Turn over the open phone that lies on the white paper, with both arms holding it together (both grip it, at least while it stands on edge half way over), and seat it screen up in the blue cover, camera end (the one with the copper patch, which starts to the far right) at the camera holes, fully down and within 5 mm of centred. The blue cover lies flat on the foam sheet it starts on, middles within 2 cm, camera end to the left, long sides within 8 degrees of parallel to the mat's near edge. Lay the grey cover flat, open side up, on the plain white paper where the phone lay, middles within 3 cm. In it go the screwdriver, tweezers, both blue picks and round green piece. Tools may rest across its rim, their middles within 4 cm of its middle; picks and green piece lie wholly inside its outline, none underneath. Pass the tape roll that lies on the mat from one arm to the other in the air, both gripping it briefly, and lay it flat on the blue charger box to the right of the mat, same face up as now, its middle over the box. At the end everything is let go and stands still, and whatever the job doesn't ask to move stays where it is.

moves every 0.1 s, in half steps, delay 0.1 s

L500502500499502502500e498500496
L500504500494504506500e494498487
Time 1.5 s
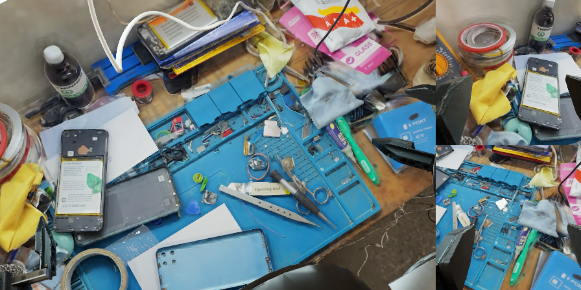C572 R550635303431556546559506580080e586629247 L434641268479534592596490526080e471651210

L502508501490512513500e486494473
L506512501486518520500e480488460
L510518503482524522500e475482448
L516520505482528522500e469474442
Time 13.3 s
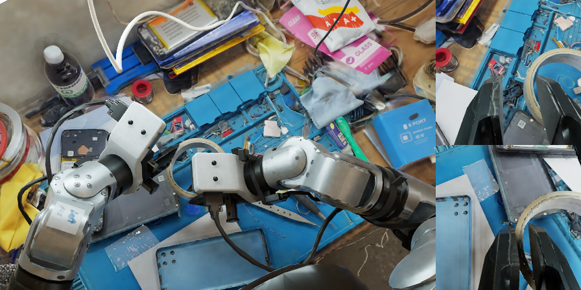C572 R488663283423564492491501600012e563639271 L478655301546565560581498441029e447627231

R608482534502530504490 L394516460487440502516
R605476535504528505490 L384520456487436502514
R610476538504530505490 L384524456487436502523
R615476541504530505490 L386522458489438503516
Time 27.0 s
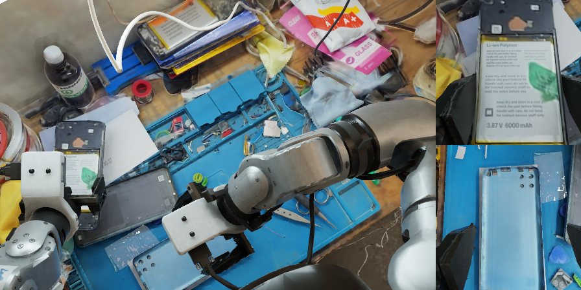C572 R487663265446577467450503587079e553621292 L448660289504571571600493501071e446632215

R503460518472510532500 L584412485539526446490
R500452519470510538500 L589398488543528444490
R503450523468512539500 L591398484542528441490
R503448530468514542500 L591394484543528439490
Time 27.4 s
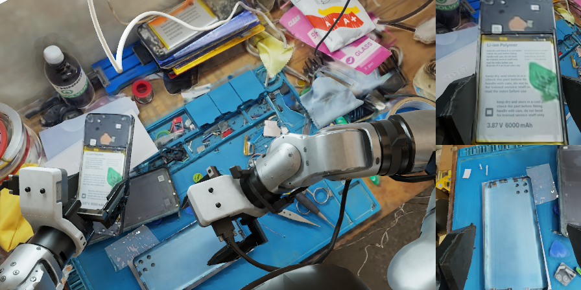C572 R489658268432561459456512589079e565621288 L461647286533549580592465483071e447634208

R506442534463516546500 L592396483543530439490
R509440536460518548500 L588398480542530441490
R514436539454520550500 L588404478539528442490
R517432542452522553500 L584410476537528443490
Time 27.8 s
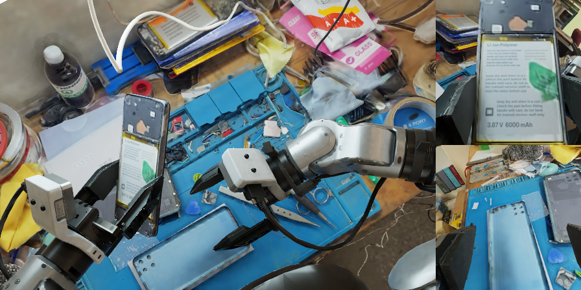C572 R491651272417533456462523589079e574622281 L477629283558512581571444458071e452639207

R514430543449524554500 L565430481527522455490
R512430542448524555500 L547452484519518467490
R509432536449524554500 L529480490509512482490
R506434534448524553500 L518494492502508489490
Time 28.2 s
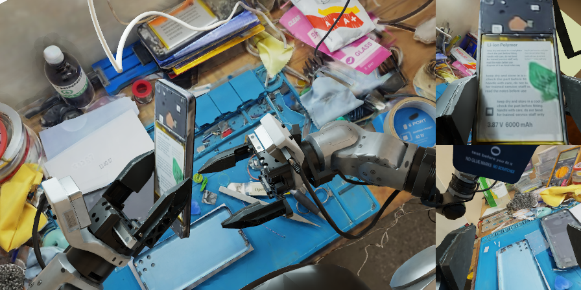C572 R493641278407493464464538585079e576628274 L486617281566485574552438441071e457644209

R505436531448524553500 L510502494499504495490
R506438529446522552500 L509502496499504495490
R507442527446522552500 L508504495499504495490
R507442527447522550500 L507504497499504495490
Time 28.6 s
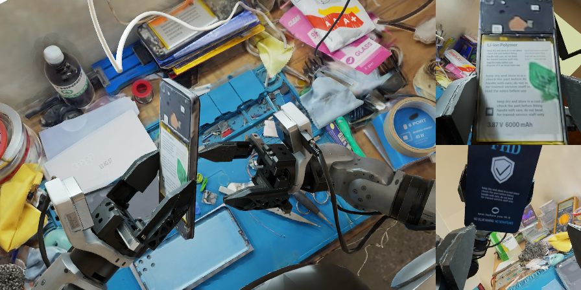C572 R493630282412456485461552576079e574636267 L487617281566483573550438440071e457644209

R507444523447520550500 L507504497
R508446521450520549500 L504502498
R507460516461514538500
R504472509471508525500
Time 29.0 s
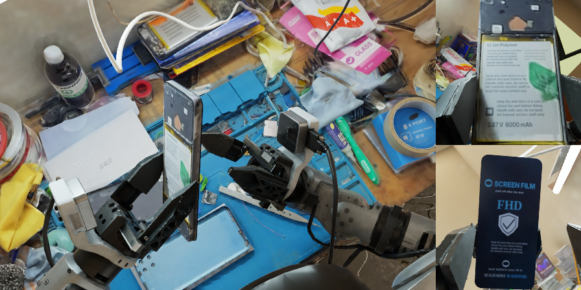C572 R494620287428431513454560565079e569642259 L488617280567482572548437439071e458644208

R502486501484502511500
R499492497491500507500
R499496495495498504500
R499496495495498504500
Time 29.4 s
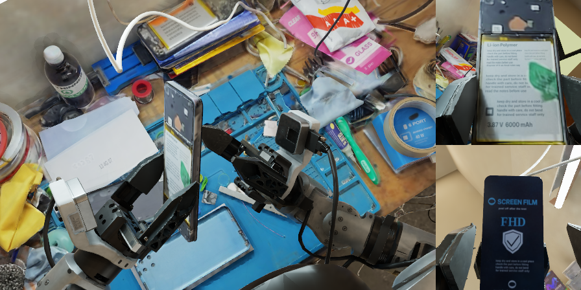C572 R495618288434428521452562562079e567644257 L488617280567482572548437439071e458644208

R499498495
R499498495
R500498496
R500498496
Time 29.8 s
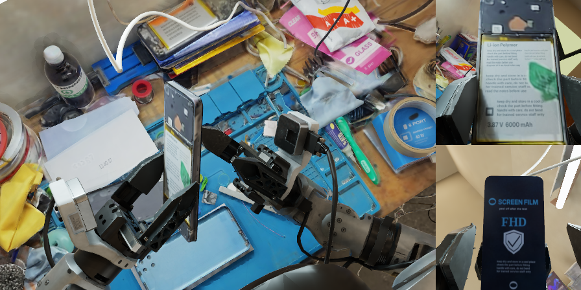C572 R494618288435427522452562562079e567644257 L488617280567482572548437439071e458644208

hold
hold
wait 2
R493496496
R487494495
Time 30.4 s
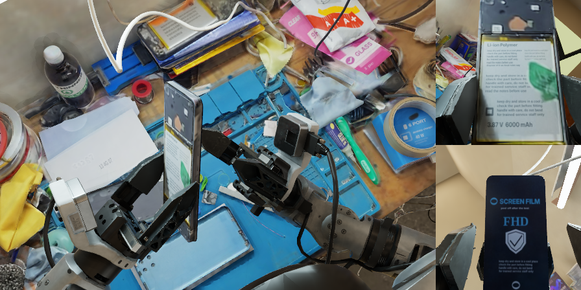C572 R494617288435427522451563561079e566644256 L488617280567481572548437439071e458644208

R475486487500498500500
R465480481500498500500
R465480481
R468482483
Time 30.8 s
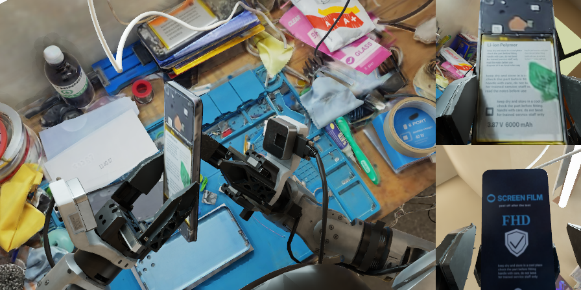C572 R490615286435428524450564559079e564646256 L488617280567481572548437439071e458644208

R478488487
R485492491
R492494493
R494496494
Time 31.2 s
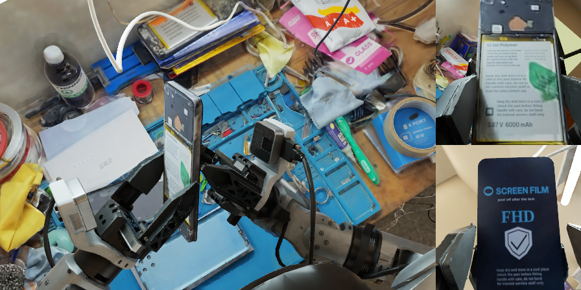C572 R487614285435428524451564559079e561647256 L488617280567481572548437439071e458644208

R496496495
R498496496
R498496496504500500471
R498496496504500500471
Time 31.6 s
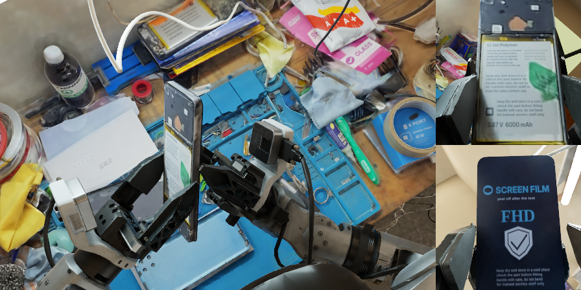C572 R486614285435428524451564559075e561647256 L488617280567482572548437439071e458644208

R499498497502500501480
R499500497502500501480
R499500497503500499480
R498500496504498493490 L502500501501500494490
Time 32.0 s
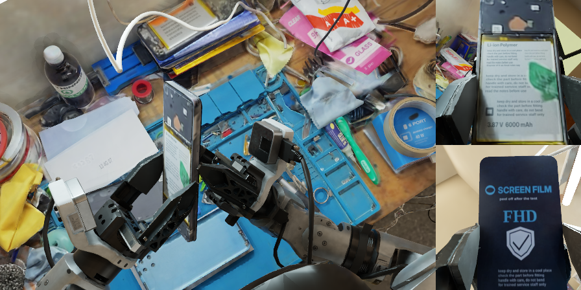C572 R486613284435428523451564559071e561647256 L488617280567481572548437439071e458645208

R497500498506498485490 L502500501504500486490
R497500498511498469490 L502502501509500468490
R497498498516500458490 L502502501516500458490
R496498495520500447490 L503502502519500448490
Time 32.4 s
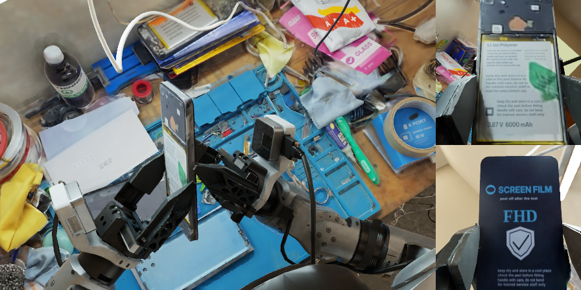C572 R486614284427435520458567562071e564644259 L488617280563471572540433438071e463647207

R496496495522500443490 L504502500521502445490
R497500498522500439490 L506502501523502442490
R497500498522500439490 L506502501523500442490
R497500498518500446490 L506502501519500448490
